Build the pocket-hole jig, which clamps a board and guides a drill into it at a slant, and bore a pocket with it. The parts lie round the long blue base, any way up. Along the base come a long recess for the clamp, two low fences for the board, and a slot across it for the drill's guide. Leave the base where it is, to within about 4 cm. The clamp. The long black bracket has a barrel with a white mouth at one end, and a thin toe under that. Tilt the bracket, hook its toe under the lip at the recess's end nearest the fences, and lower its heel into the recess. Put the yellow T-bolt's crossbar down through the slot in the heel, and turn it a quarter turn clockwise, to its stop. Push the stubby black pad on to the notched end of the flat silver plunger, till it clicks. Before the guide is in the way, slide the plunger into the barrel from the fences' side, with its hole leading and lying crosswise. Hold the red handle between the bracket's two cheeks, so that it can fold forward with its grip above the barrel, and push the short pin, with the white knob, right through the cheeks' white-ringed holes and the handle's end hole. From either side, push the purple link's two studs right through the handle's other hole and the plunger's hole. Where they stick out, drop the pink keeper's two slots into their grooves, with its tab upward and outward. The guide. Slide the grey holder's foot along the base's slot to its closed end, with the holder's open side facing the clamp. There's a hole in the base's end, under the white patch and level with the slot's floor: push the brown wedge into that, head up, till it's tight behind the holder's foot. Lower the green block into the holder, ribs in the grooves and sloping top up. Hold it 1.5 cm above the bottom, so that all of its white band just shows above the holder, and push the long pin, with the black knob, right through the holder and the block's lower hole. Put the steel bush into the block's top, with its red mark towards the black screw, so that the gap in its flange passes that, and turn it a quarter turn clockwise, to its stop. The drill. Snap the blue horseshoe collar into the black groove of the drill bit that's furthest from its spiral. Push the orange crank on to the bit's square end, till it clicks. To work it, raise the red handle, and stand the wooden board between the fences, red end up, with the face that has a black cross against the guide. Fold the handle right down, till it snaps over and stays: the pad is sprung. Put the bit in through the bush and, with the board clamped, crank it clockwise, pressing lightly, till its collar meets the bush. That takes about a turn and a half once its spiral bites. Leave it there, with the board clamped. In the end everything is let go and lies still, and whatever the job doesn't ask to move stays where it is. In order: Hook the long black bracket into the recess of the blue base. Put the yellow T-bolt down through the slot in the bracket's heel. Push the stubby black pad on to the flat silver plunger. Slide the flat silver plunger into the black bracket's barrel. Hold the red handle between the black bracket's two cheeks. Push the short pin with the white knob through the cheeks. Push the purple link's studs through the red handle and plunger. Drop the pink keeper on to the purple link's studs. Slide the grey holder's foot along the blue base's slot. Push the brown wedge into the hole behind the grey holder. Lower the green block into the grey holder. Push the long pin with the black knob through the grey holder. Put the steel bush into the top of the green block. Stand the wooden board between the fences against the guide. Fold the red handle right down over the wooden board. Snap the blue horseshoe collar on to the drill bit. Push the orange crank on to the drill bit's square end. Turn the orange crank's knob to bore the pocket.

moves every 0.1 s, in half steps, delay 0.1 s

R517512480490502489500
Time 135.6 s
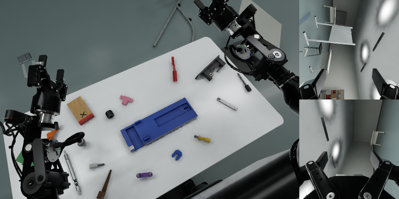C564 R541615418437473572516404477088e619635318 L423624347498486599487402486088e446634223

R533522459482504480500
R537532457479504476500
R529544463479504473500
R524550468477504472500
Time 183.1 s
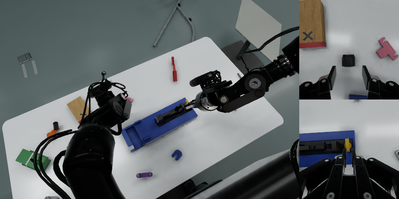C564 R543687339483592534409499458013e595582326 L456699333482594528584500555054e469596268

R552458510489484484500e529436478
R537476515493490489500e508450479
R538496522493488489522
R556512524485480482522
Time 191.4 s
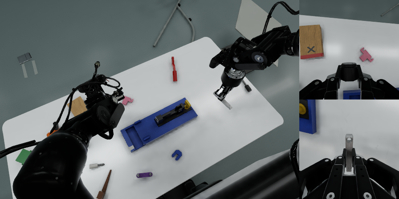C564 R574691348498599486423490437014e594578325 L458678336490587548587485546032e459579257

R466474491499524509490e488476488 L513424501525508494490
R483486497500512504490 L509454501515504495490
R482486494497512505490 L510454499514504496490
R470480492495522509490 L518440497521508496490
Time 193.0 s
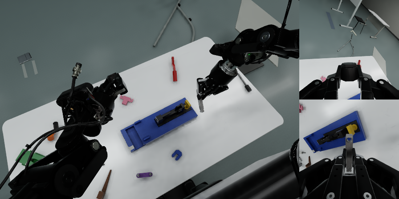C564 R546673339462591482408461500014e592567318 L472629336517538591588453504032e444571226

R455468485484530511490 L526440492533510492490
R457468486484528511490e517492499 L526446492533512492490e481530482
R459468487482528510490e522494502 L526450492534512490490e482536492
R454464487480530514490 L524458491532510489490
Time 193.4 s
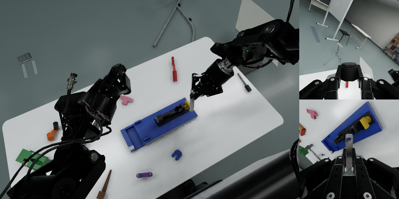C564 R536667337450585481414455526014e593565317 L477616335526512596585449483032e441575224

R457466486480528514490 L527464490533512492490
R457466486478526513490 L530466492533512492490
R459464487477526512490 L530476492531512491490
R460464488477526512490e521500503 L533480492534514490490e488566521
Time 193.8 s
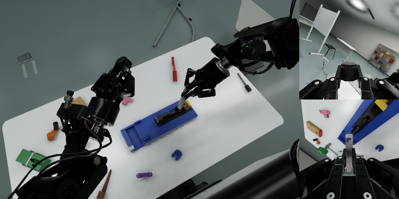C564 R527659334438576480427454550014e595564317 L483606333534486593579451463032e439585226

R460466488477526512490e525502505 L537502489531512491490e482612510
R462466486476526514490 L534524485529510490490
R464466486474524512490 L514528492515504490490
R464466486472522511490 L498524499500498493490
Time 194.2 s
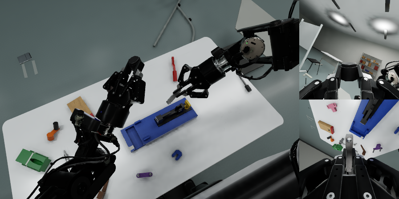C564 R519652332428567480443459571014e598565318 L490607331540466585573456448032e437601228

R465466489472522511490 L500506500e499526486
R468468488471520513490 Le499530483
R470468487471520513490 L497504498
R470468487470520512490 L499504497
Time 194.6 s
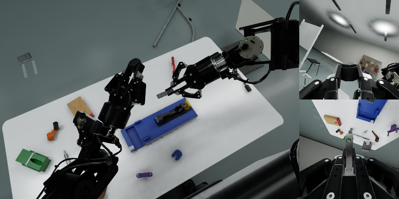C564 R512645330419556480459470586014e600566319 L490607331539466586573455449032e437606226

R470468487470518512490
R472470488470516512490 Le500530484
R474470489467516513490e523524516 Le500536481
R476470490467516513490e523526516 L496506500
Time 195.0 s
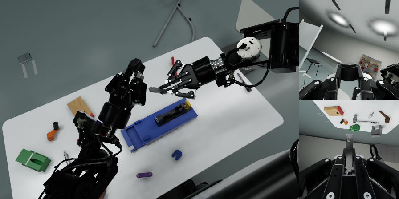C564 R506639328412544480473488595014e602568320 L490607331539466585573455449032e437608225

R476468490467516513490
R479472488470512512490
R489482491480506509490 Le502530485
R491486495482506508490 Le503534483
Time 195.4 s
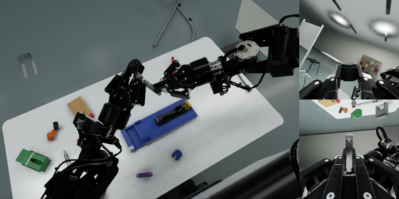C564 R502633326408533481482506598014e605572323 L491607330540466585573456448032e437610224

R489484496479506508490 L495504501
R488484493480506507490e516526512
R493490496488504505490e517522510
R494488499487504506490 Le504526489
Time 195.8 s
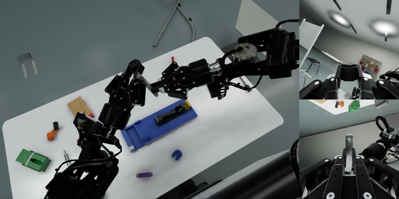C564 R499631325405527481485517597014e607575324 L490607331539466585573455449032e437614222

R492488498484504507490 Le505530487
R491486495482504508490 L496502500
R493488496482504508490
R497492498490502506490
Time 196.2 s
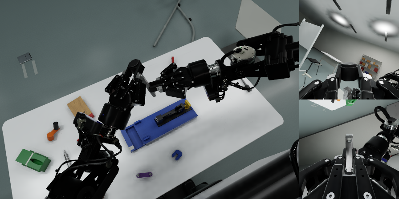C564 R498629325404520481488529595014e608578325 L490607331539466586573455449032e437616221

Re510512503
Re508508502
hold
hold
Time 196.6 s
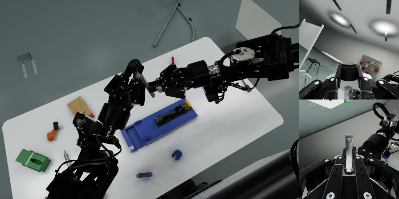C564 R498628324404519481487530595014e608579326 L490607331539466586573455449032e437617221

hold
hold
L503506499
L505512496
L505516496500498500490
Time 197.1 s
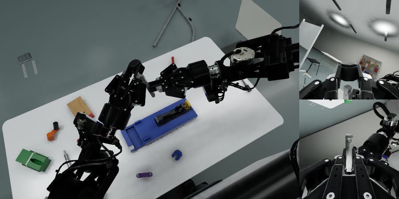C564 R498628325404519481487530595014e609580326 L491608330539466585573456449032e438618221

L502516497e508528491
L504510498e508530491
L498510499
L501508498
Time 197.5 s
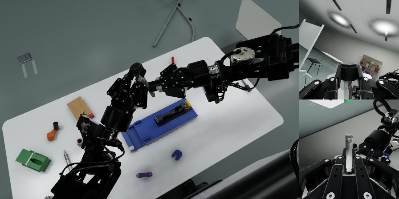C564 R498628325404519481487530595014e609580326 L491610330539466586574456449032e439622220

L501506498
L501506498e509522493
L503506499e510526492
L500510500
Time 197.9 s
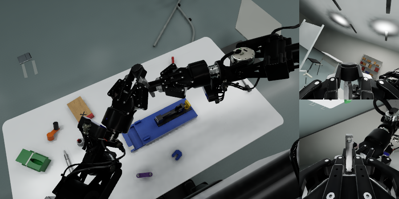C564 R498628325404519481487530595014e609580326 L492611329538465586574456449032e440624219

L500508500
L503506499
L503504499
hold
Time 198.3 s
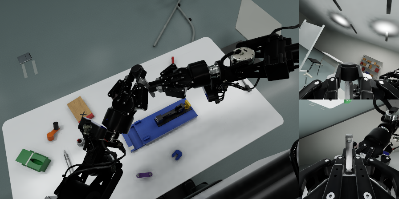C564 R498628324404519481487530595014e609580326 L491612329538466586574456449032e440625218

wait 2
L504506498
L504508498
L507512497
L507514497e510522494
L507512497e511524493
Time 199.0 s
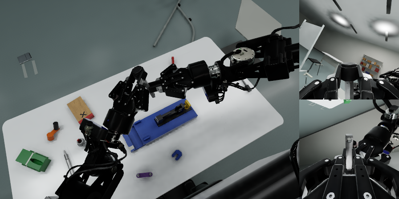C564 R498628324404518481487530595014e609580326 L493614329539466586574456449032e441626218

L501506498
L501506498
hold
hold
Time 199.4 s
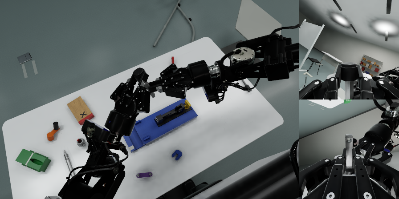C564 R498628324404519481487530595014e609580326 L493614329538466586574456449032e442629217

hold
L502502501500500500516
L502502501500500500516
L501502498500500500515
R501502494 L497496501
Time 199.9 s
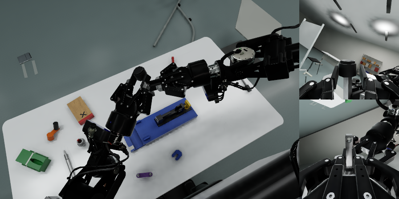C564 R498628325403518482488529595014e609580326 L493615329539466586574455449047e442629217

R501502494 L497496501
R501502494 L497496501
R500502496
L499498502491506507500
